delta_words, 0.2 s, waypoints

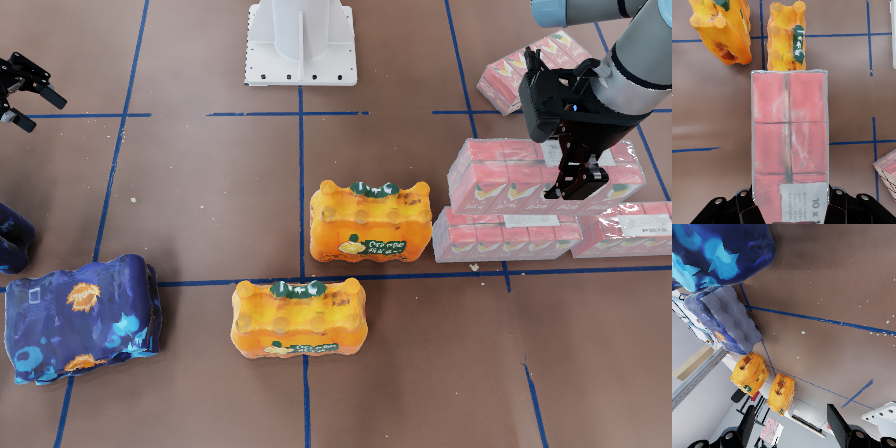R -445 592 461, 72 60 -35, 7 44 90, 87. L 337 528 337, 0 100 0, -2 0 100, 72. Camera 791, 4 90 42, 100 -5 0

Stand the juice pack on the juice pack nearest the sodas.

R right 0 tipaway 0 open 1 L right 23 down 57 near 4 ccw 2 close 16
